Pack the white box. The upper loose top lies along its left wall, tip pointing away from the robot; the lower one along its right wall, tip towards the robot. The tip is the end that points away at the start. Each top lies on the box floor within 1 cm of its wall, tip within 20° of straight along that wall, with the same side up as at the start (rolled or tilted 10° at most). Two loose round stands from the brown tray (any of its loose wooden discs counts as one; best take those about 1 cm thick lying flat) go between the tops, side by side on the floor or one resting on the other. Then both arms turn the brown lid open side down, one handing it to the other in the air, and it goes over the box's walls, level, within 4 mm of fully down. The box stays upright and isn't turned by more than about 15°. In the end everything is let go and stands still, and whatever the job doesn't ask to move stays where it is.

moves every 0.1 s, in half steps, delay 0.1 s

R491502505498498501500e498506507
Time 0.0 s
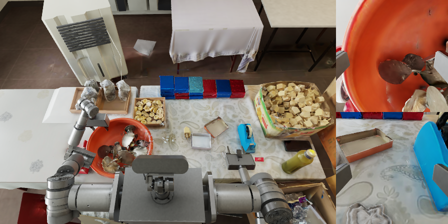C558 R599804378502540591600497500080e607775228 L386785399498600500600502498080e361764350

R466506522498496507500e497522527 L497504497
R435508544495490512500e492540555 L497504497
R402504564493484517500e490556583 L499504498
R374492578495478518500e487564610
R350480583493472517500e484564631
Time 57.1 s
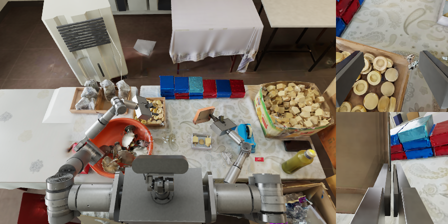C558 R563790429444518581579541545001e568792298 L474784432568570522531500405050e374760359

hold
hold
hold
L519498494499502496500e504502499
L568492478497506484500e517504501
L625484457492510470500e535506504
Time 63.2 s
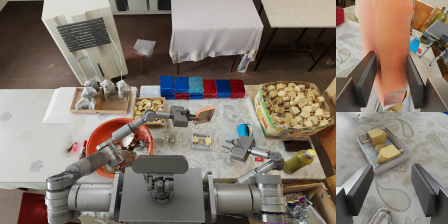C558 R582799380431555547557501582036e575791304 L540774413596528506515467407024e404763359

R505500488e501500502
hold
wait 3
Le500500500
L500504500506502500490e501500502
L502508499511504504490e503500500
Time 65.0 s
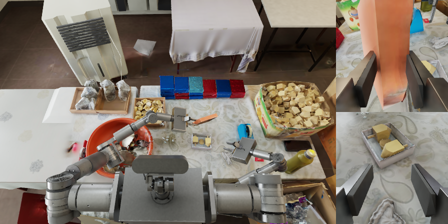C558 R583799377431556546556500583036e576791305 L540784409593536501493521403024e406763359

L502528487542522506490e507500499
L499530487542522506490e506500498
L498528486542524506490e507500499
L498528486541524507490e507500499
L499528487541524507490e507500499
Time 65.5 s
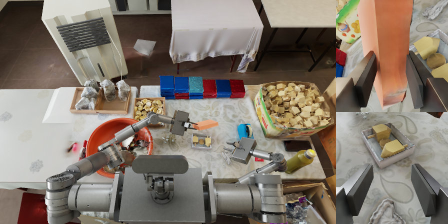C558 R583799377431556546556500583036e576791305 L539792406591542497471557423024e407763359

L500528484541526504490e507500499
L498528486538526504490e504500499
L497526487536524505490e504500499
L498522489535522504490e504500499
L498522489531522502490e504500499
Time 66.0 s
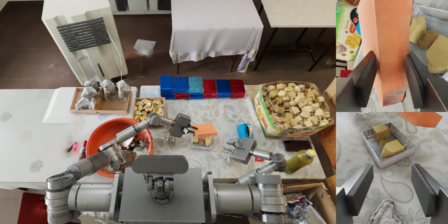C558 R583799377431556546556500583036e576791305 L539799403587549494454578458024e409763359

L498520489528520502490e504500499
L498518491525518502490e504500499
L498516491523518502490e504500499
L498514491518514503490e504500499
L499510493514510501490e502500499
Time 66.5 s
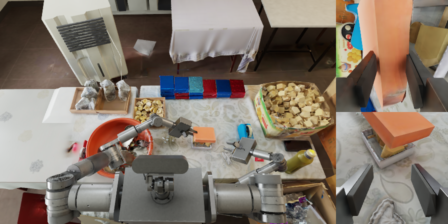C558 R583799377431556546556500583036e576791305 L538804400585552491447584487024e410763359

L499508496511508501490e502500499
L499504498506506500490e503500500
Le503500500
hold
hold
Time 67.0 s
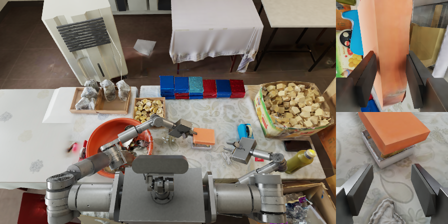C558 R583799377431556546556500583036e576791305 L538806399584554489446584496024e410763358

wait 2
L502514499e503502497
L502540496497502500490e512502495
L500544494e513502497
L500522497e507500499
L502506499
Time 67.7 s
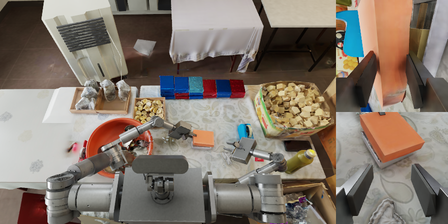C558 R583799377431556546556500583036e576791305 L538812398583554488445584495024e412763358

hold
hold
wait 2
L493500495e489502502
L483502486e467506502
L479504482e462506502
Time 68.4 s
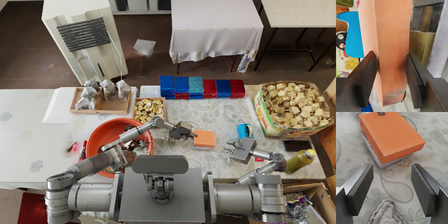C558 R583799377431556546556500583036e576791305 L539811397584553488447584495024e411763358

L484508490e476504500
L493504498
hold
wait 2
L502486506500498497490e502500499
L507460520502496499490e505494503
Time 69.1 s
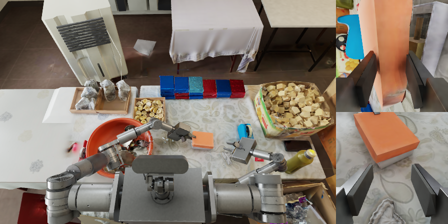C558 R583799377431556546556500583036e576791305 L536811395584553488447584495024e407764358

L507454523e510492505
L506472513e505494503
L505490503
hold
hold
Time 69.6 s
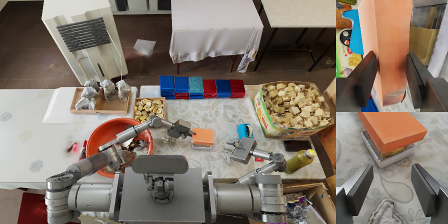C558 R583799377431556546556500583036e576791305 L536806399584553490447584494024e408763358

hold
L502512499e503502497
L503538497499502498490e512504495
L502544496e516502494
L500524497e510500496
L502506499
hold
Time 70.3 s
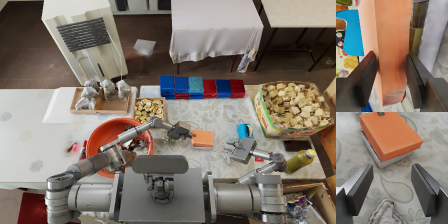C558 R583799377431556546556500583036e576791305 L536812399584553489446584495024e409763358

hold
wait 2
L493502495e491500502
L484508485e473504502
L486510481499502498490e472504501
L485512492e483502502
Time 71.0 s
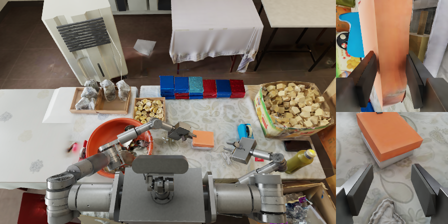C558 R583799377431556546556500583036e576791305 L537811397585551488448585495023e408764358

L494504500
hold
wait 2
L504490507497498500490e510498499
L514472517491498502490e530492501
L519468515490498504490e538488501
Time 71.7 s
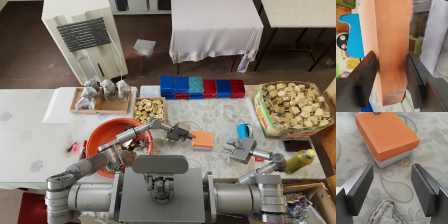C558 R583799377431556546556500583036e576791305 L536811396585551487448585493023e407764358

L514480507e521494500
L506492500
hold
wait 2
L500506500e502500499
L497524497499500498490e499502498
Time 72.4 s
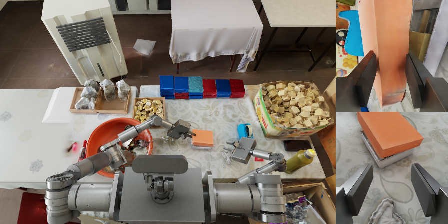C558 R583799377431556546556500583036e576791305 L536810398584552486446583489023e411763358

L496528495e499502498
L496516498e500502500
L498504501
hold
hold
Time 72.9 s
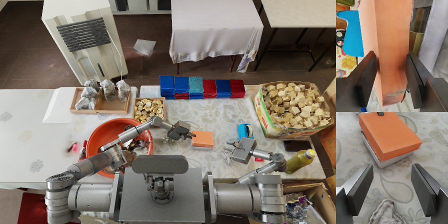C558 R583799377431556546556500583036e576791305 L536813398584552486447584489023e410763358

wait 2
L495502497e492502499
L485504489502500499490e474506501
L482506489e470506502
L485508495e483502502
L494504500
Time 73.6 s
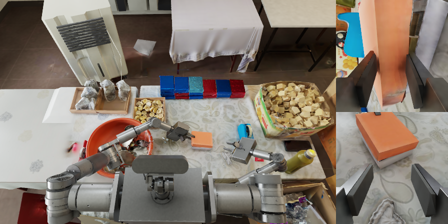C558 R583799377431556546556500583036e576791305 L535813396585551486448585490023e407764358

hold
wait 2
L502506499509502495490e490502501
L502518499526504488490e470506499
L495526497529502491490e465506499
L490520495511500498490e479504500
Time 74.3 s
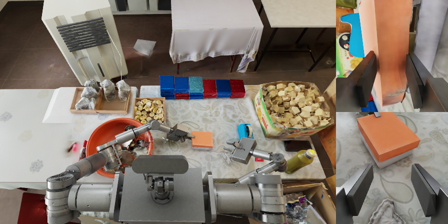C558 R583799377431556546556500583036e576791305 L535814397588547491453588500023e404764358

L493510495
L499504498
hold
hold
hold
L500500500500500500514
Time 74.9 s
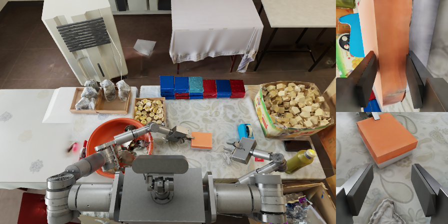C558 R583799377431556546556500583036e576791305 L535816396588547492453588503023e402765358

L500500500500500500508
hold
hold
hold
hold
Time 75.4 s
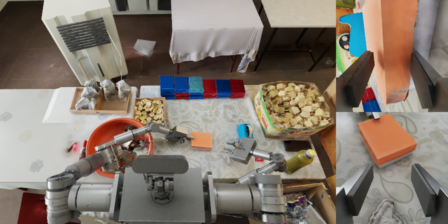C558 R583799377431556546556500583036e576791305 L535816396588547492453588503032e401765358

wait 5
L483484502e478496506
L453452507e441490512
L443448507e432486514
L466474506e461490507
L487496503
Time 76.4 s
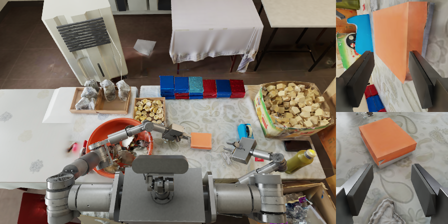C558 R583799377431556546556500583036e576791305 L527809396588547492453588502032e393763360

hold
hold
hold
hold
hold
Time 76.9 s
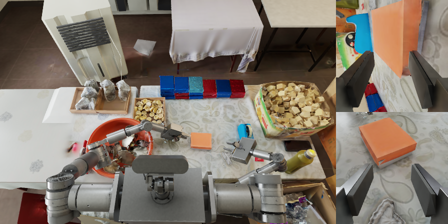C558 R583799377431556546556500583036e576791305 L526809397588547492453588503032e391763360

hold
hold
hold
hold
hold
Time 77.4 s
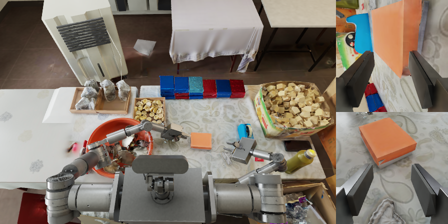C558 R583799377431556546556500583036e576791305 L526809397588547492453588502032e391763360

hold
hold
hold
hold
hold
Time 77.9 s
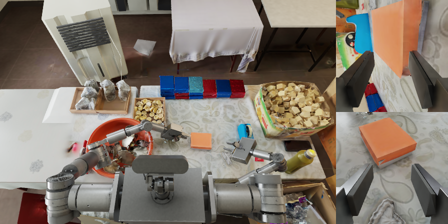C558 R583799377431556546556500583036e576791305 L526809397588547492453588503032e391763360

done
